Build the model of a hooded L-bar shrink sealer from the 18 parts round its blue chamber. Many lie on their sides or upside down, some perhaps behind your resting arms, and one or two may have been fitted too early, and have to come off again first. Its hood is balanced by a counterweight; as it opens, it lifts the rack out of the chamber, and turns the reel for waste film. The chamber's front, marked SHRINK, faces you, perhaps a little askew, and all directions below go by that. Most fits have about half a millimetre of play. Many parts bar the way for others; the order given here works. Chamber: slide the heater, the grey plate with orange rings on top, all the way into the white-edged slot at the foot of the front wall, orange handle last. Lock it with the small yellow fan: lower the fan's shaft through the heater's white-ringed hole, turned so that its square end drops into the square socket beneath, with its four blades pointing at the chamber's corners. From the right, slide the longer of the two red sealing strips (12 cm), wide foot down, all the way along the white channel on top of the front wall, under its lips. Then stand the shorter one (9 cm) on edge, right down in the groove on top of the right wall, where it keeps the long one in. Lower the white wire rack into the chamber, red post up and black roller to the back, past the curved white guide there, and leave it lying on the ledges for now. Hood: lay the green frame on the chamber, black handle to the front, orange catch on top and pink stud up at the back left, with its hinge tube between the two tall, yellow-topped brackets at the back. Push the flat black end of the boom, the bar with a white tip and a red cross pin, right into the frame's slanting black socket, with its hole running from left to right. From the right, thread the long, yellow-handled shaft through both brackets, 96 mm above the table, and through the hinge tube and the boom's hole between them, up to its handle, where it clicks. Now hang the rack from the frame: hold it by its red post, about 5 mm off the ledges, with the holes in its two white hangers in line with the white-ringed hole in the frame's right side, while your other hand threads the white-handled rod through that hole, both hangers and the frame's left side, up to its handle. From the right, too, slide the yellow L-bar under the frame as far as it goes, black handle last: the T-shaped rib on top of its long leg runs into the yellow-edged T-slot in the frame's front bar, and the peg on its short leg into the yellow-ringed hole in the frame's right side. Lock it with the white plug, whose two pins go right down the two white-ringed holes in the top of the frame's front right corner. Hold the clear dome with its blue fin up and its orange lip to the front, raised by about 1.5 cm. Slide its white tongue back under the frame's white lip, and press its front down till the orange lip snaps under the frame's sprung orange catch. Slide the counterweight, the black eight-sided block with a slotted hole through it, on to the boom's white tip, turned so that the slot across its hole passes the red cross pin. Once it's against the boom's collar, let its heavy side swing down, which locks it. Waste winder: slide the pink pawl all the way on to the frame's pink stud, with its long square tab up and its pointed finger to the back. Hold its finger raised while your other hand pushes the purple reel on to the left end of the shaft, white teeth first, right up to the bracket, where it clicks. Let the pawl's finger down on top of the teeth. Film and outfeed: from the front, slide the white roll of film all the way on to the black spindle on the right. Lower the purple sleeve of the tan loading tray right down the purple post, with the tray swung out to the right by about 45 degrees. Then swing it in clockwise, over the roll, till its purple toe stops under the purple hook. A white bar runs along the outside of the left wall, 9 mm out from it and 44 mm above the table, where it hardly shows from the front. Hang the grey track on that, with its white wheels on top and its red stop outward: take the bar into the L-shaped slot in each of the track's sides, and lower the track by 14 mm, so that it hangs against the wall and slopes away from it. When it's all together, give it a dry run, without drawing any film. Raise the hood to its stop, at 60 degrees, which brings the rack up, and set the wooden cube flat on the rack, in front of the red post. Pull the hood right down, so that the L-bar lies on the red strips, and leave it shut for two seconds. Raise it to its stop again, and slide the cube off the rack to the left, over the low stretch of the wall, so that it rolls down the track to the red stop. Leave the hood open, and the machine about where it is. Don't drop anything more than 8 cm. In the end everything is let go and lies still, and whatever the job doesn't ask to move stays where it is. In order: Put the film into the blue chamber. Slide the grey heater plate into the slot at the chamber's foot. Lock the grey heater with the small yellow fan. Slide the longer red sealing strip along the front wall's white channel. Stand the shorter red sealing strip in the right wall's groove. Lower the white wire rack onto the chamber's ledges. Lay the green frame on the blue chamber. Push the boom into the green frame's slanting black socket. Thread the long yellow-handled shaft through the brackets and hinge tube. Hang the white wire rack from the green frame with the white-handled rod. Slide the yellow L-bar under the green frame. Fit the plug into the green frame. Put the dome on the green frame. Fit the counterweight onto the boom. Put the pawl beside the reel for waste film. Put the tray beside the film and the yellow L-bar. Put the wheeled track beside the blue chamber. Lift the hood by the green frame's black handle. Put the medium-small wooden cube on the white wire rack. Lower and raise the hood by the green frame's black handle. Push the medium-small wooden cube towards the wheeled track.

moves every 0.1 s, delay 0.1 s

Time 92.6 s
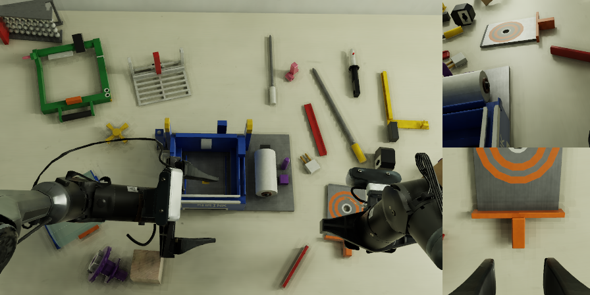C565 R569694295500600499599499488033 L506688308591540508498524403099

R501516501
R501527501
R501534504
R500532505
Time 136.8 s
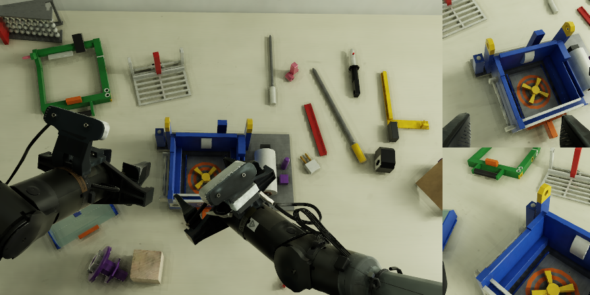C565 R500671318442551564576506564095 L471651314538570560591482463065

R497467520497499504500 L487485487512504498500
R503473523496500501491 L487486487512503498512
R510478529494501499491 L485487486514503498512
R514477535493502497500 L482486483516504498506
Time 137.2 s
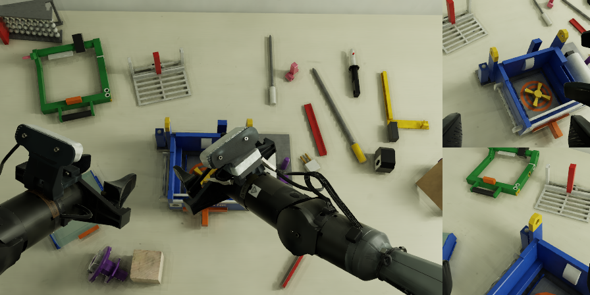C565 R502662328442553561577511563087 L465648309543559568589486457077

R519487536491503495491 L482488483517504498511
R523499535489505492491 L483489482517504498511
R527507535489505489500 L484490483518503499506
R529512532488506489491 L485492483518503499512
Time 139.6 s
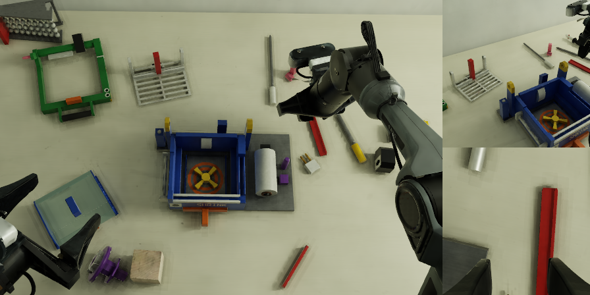C565 R554694358495598517597501524038 L455643298547531582587501450099

R515501501496503497500
R514500500497503498500
R514500500497503498500
R514500500497503498500
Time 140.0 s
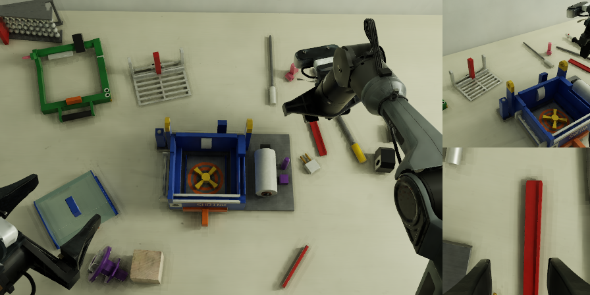C565 R557695358497599513598500522038 L455644298547531582587501450099

R513500501497503498500
R510498501498502498500
R507497500
R506496500
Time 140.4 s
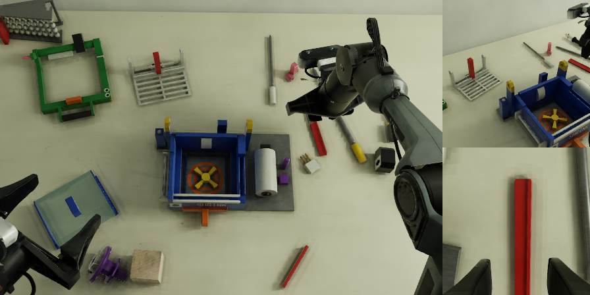C565 R559696359498599512598500521038 L455644298547531582587501450099

R506496500
R506496500
R506496500
R505496500
R503497500
R501498500
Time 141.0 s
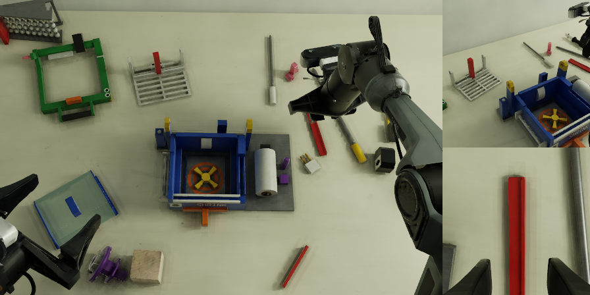C565 R560696359499599511598499520038 L455644298547531582587501450099

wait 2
R499507502 L500500500
R499515503
R498525503
R497534504
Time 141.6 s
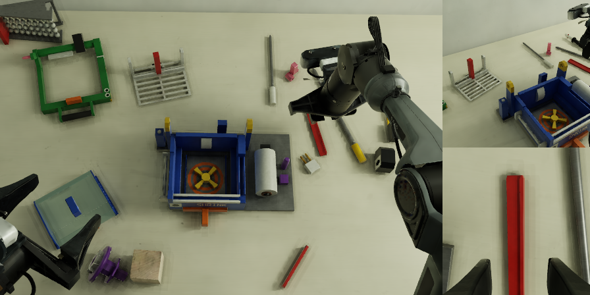C565 R560698359499599511598499519038 L455643298548531582586501450099

R498534504
R498531503
R498524502
R498519502
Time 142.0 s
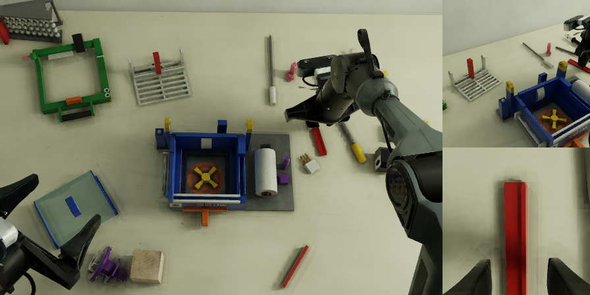C565 R560707360499599510598499519038 L455643298548531582586501450099

R498513501501500500485
R498509500500500500485
R498507499500500500492
R498506498
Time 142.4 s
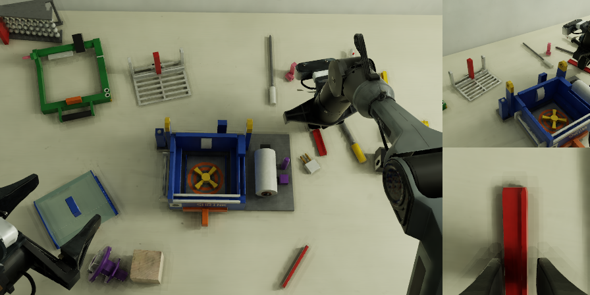C565 R560709360499599510598499519024 L455643298548531582586501450099

R498505499
R498505499
R498504499500499500490
R499503499500499500490
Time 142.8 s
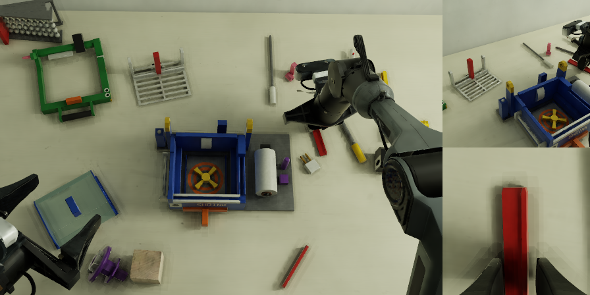C565 R560710360499599511598499519017 L455643298548531582586501450099

R499502499500499500495
hold
hold
hold
R500501499500500500485
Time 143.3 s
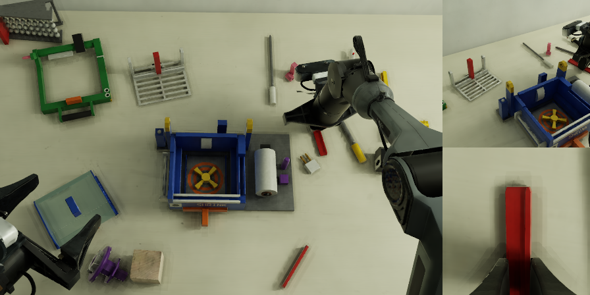C565 R560710360499599511598499519015 L455643298548531582586501450099

R500501500500500500485
R500501499500500500486
R500501500500500500487
R500501500500500500486
R500491499
R500481499
R500469498
R500457498
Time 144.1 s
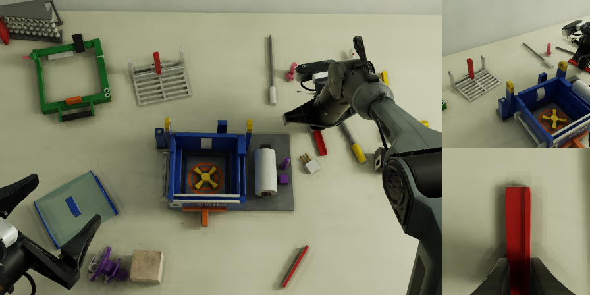C565 R560709360499599511598499519015 L455643298548531582586501450099

R500462501
R500472503
R500483502
R499486502
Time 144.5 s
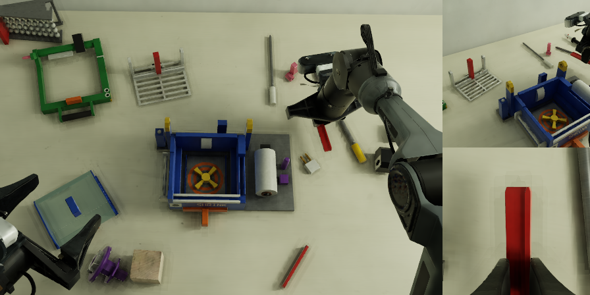C565 R560703359499600510598499519015 L455643298548531582586501450099

R499486502
R499486503
R499488503
R500492501
